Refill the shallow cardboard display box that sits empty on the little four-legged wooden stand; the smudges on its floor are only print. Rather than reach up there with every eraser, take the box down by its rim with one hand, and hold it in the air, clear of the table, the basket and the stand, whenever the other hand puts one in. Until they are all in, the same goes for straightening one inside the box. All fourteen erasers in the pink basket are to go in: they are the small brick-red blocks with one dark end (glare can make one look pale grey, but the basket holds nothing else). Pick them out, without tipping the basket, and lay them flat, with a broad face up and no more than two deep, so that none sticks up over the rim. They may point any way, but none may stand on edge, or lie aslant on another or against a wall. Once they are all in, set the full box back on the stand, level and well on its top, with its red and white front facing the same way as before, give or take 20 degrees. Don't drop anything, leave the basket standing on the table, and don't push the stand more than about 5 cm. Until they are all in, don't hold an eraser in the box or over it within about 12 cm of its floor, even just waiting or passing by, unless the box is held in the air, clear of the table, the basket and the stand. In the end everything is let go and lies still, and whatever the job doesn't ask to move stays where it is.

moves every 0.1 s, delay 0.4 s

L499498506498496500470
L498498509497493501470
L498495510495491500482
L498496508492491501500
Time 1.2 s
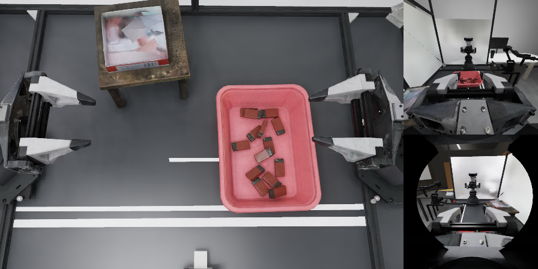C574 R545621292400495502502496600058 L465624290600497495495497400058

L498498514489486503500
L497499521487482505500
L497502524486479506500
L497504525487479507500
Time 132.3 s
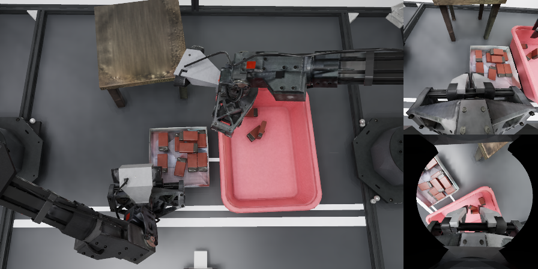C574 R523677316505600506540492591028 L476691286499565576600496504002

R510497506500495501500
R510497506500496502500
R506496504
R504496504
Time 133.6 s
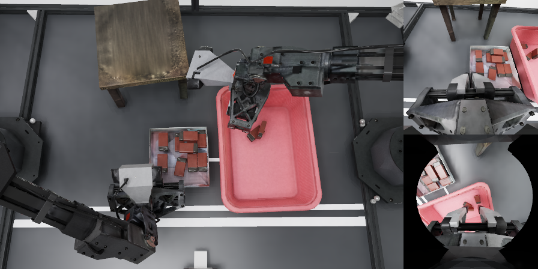C574 R528677318503600508528492596028 L476691286499565576600496504002

R514507506501488499500
R511505505501492499500
R507506503501493500500
R507507502500494499500
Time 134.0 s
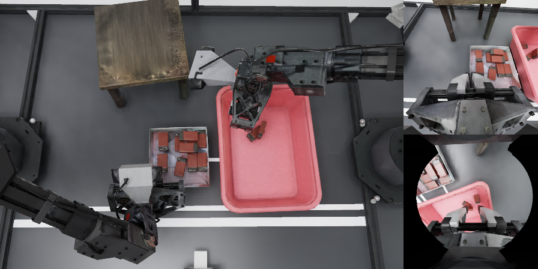C574 R529677319502600508524492597028 L476691286499565576600496504002

R506508501500493499500
R506508502500494499500
R505508501500494499500
R505508501500494499500
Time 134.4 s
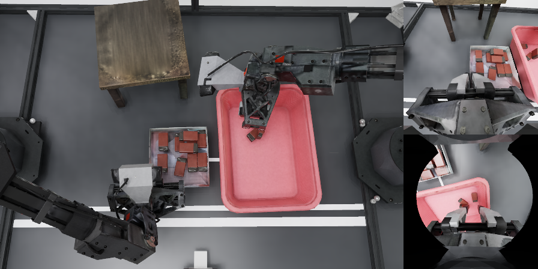C574 R533679320502600509512491599028 L476691286499565576600496504002

R504505501500495499500
R502503501
hold
hold
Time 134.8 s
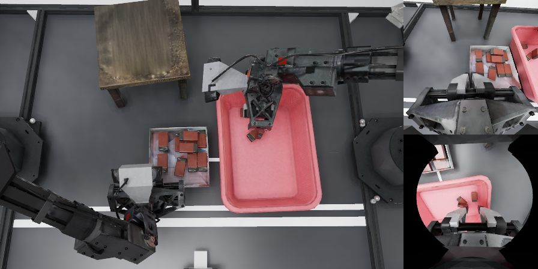C574 R534681320502600509504491600028 L476691286499565576600496504002

hold
hold
hold
R501516499502501499504
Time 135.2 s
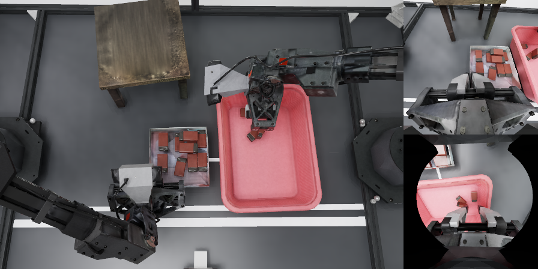C574 R535682321502600509501491600028 L476691286499565576600496504002

R501530499503501498500
R502531498503501498500
R501531497503500498500
R501532498503500498500
R501530501
R503527502500501498500
R502521501
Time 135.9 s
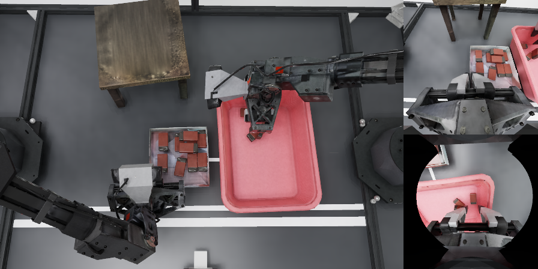C574 R536689322502599512503488599031 L476691286499565576600496504002

R502517501
R502512501
R504510502
R503506502501500499482
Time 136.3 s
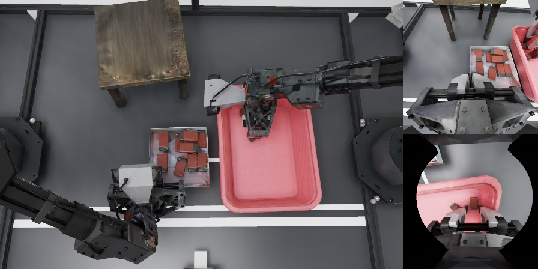C574 R535697322503599514502486599031 L476691286499565576600496504002

R502504503501500499482
R502503501500501499489
R502503501500500499491
R499492501500501500491
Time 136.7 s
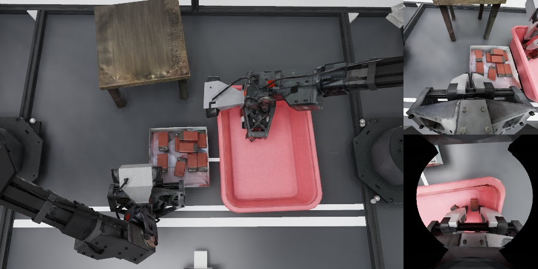C574 R535698322502599514502486599027 L476691286499565576600496504002

R496481501500501501492
R495468500500503501490
R494459500500505502490
R495457499500510502490
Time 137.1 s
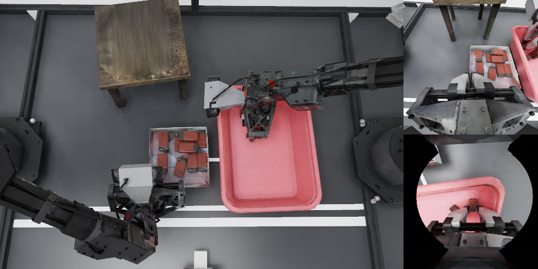C574 R535698322502599514502486599022 L476691286499565576600496504002

R495458498500514501490
R487463499500510501490
R480469499501504500490
R482481497
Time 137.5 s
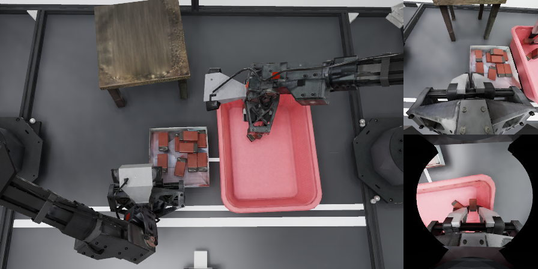C574 R536691322504599514504486599022 L476691286499565576600496504002

R489492497
R494500496
R495501497
R495501497
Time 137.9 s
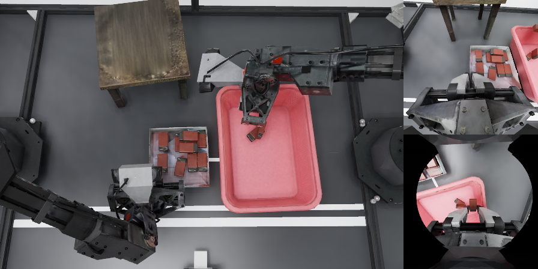C574 R534678323505599514517486598022 L476691286499565576600496504002

R495501498
R496500498
R498500498
hold
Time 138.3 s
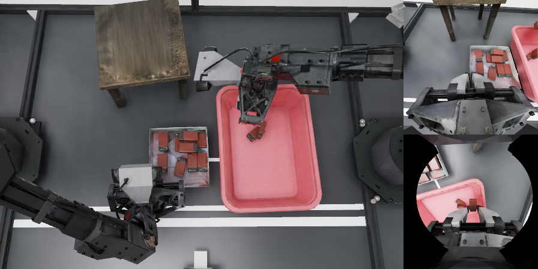C574 R532676323505599514517485597022 L476691286499565576600496504002

hold
hold
hold
R500500501500523503490
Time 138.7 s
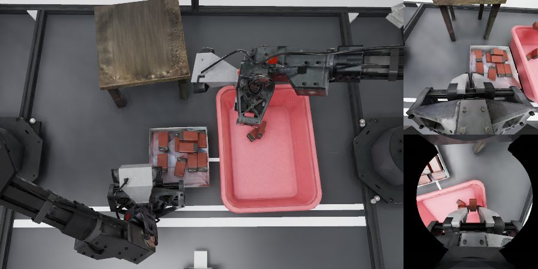C574 R531676322505599514517485597022 L476691286499565576600496504002

R500500500500546507490
R486500494499541506490
R473501488498527503490
R472501486498515501490
R469499484498513502490
R467499484498515502490
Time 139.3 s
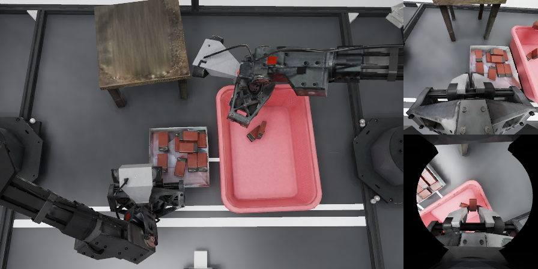C574 R530676322505599513549486586022 L476691286499565576600496504002

R471499487498513502490
R470499485498513502490
R466499484498515502490
R473499487498512501490
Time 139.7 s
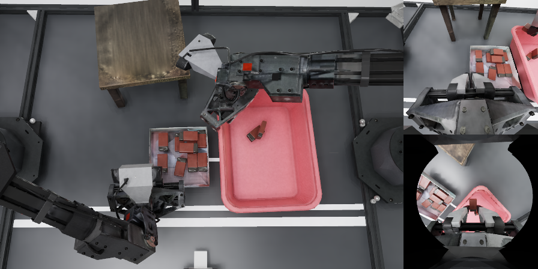C574 R520677317505599510569489571022 L476691286499565576600496504002

R472498486498513502490
R468497486497518503490
R477497490498512502490
R477497489498512502490
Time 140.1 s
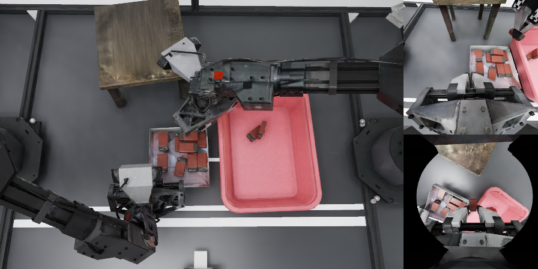C574 R510677313505600507581492559022 L476691286499565576600496504002

R473495488498517503490
R470496486497520503490
R470496485497520503490
R474498487497519503490
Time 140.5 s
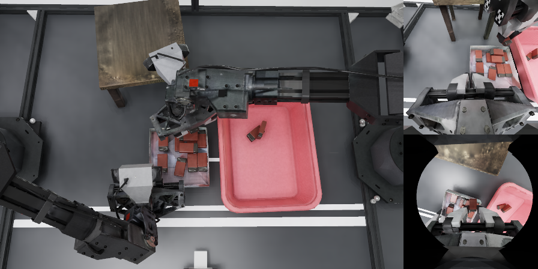C574 R499677307504600503591495542022 L476691286499565576600496504002

R476499489497518503490
R485509493498511502490
R493517496499504501490
R498517498
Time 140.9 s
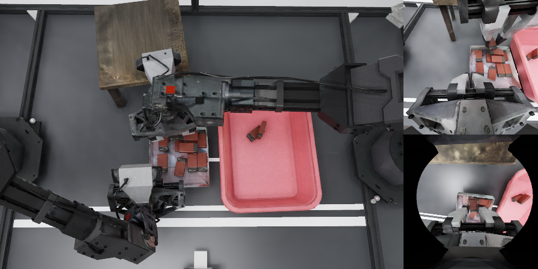C574 R489678302502600499598498518022 L476691286499565576600496504002

R501514500
R503510501
R504507501
R503503500
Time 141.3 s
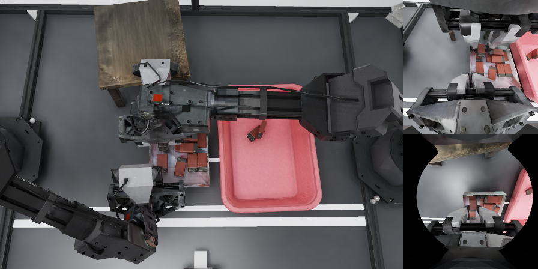C574 R484683300500600497600500505022 L476691286499565576600496504002

R503499501
R502496501500500500514
R500493500501500501505
R500483501
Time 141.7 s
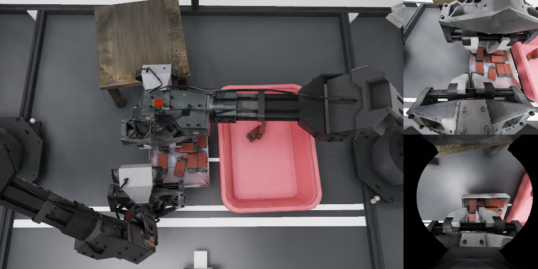C574 R484687300500600497600500505022 L476692285499565576600496504002

R499472501500500503500
R499463500500500503500
R499455501500500503500
R513459506501503503500
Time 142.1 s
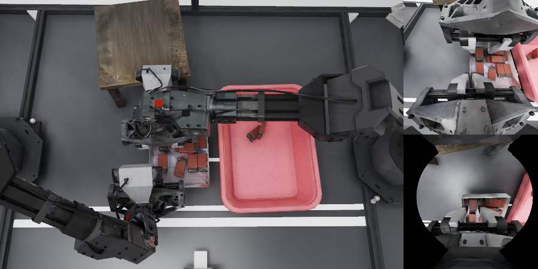C574 R484687300500600497600500505030 L476691286500565576600496504002

R527469509501506503500
R534477513501508503500
R538484514500508503500
R541487515500509502500
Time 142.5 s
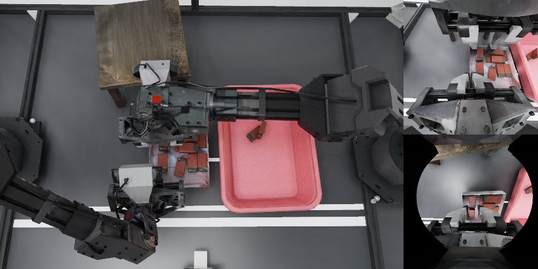C574 R485681299502600497600498504027 L476691286500565576600496504002

R541488515501509502500
R542489513501508502507
R543491512501508502507
R542493511500508502505
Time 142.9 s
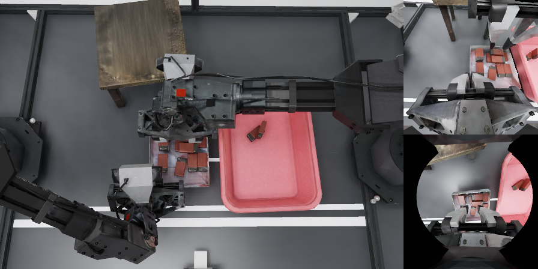C574 R496677300501600498600499497027 L476691286500565576600496504002

R542494512500508501500
R544495512500508501500
R543496511500508501500
R543497510500508501500
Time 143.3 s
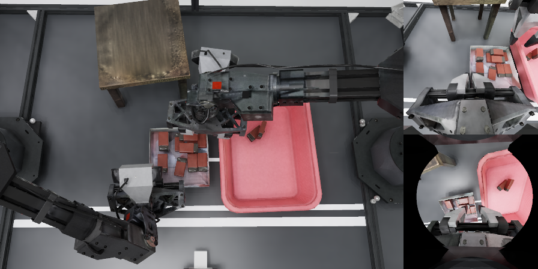C574 R510677303500600498599499487033 L476691286500565576600496504002

R542499510500508501500
R539500509500508500500
R529500507500506500500
R524505506500505500500
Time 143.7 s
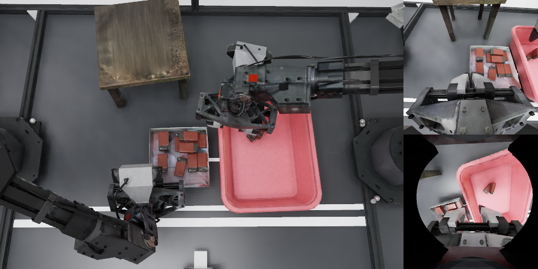C574 R524676305500600498598500478034 L476691286500565576600496504002

R521508504500504500500
R519509504500504499500
R517508504500503499500
R515506504500503499500
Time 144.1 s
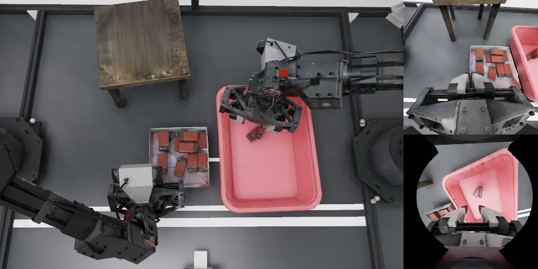C574 R534676306499600498596500471034 L476691286500565576600496504002

R514506504
R513505504500503500500
R513506504
R512505504
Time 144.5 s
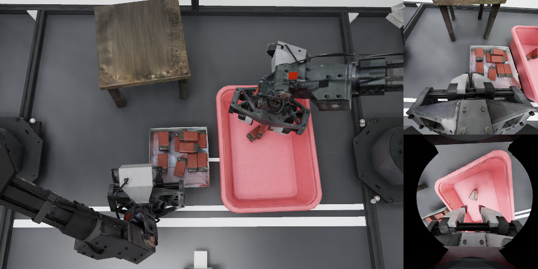C574 R539679307500600498595500468034 L476691286500565576600496504002

R511504503
R508502503
R507502503
R507501503
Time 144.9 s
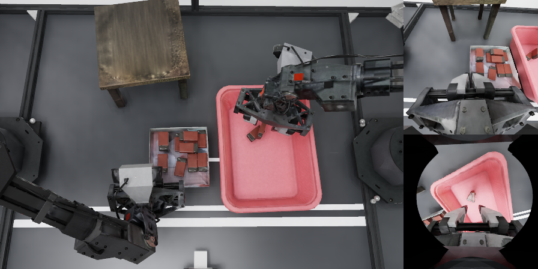C574 R541681307499600498594500466034 L476691286500565576600496504002

R507502503
R506501503
R504500503
R502500501
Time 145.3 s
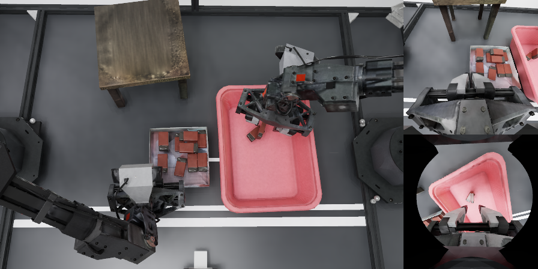C574 R542682307499600498594500466034 L476691286500565576600496504002

hold
hold
hold
R501512500499500499500
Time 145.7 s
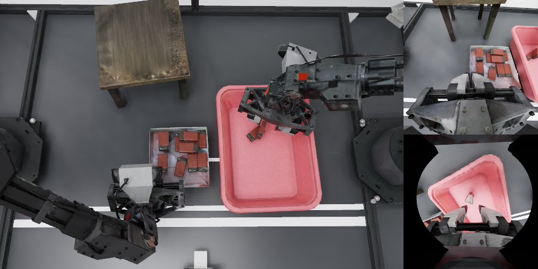C574 R543682307499600498593500465034 L476691286500565576600496504002

R502523499499499498500
R501528499
R501527499
R501522500
R502519500
R501515500
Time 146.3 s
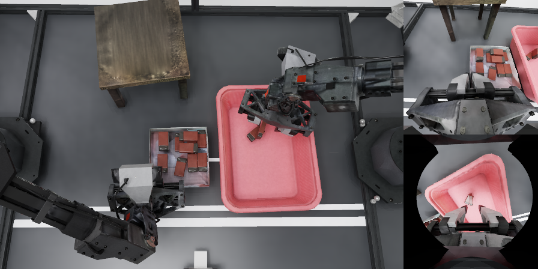C574 R544684308500600497594500465034 L476691286499565576600496504002

R501512499
R504506497
R507502495500500500500
R508501494
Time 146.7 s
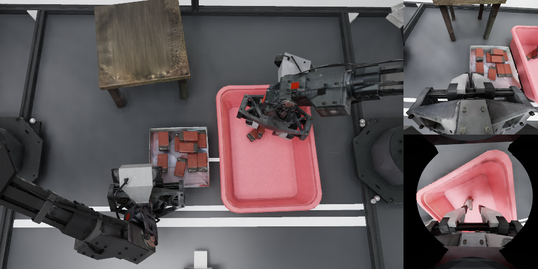C574 R544691307500600497594499465034 L476691286499565576600496504002

R508499494
R508500493
R508500493
R502491495
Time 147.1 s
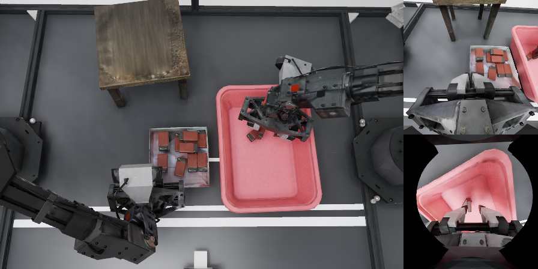C574 R545693307501600497594498465034 L476691286499565576600496504002

R497482497
R493473501
R489467504
R490476503
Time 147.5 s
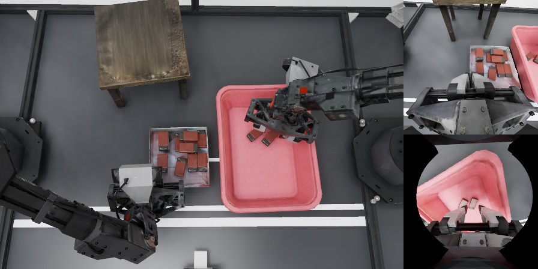C574 R548692306500600497594499465034 L476691286499565576600496504002

R493488503
R495495501
R495496502
R495497501
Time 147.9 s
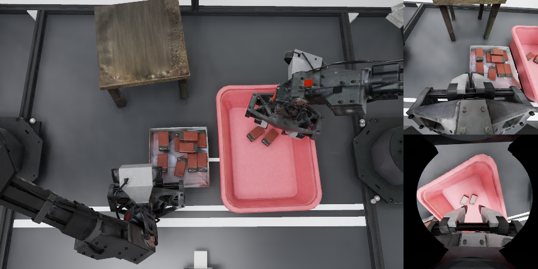C574 R548685306501600497594498465034 L476691286499565576600496504002

R495497501
R496497501
R498499500
hold
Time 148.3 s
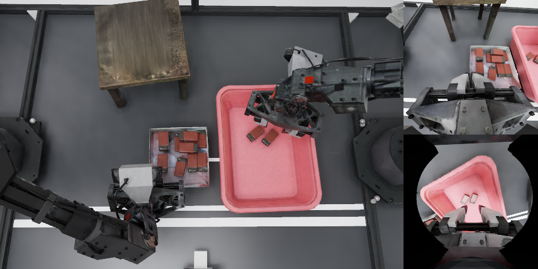C574 R547683306501600497594498465034 L476691286499565576600496504002

hold
hold
hold
hold
